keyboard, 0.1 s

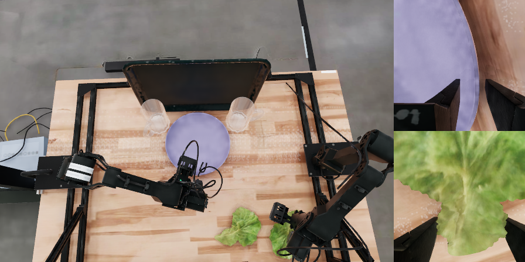R 322 968 -27, 2 100 2, -91 1 40, 58. L -54 971 147, 17 81 56, -30 58 -76, 23. Camera 1003, -1 95 30, 100 1 0

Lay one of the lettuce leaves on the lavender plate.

R> a9 r13 w9 e1 x3 L> a6 r12 s7 z3
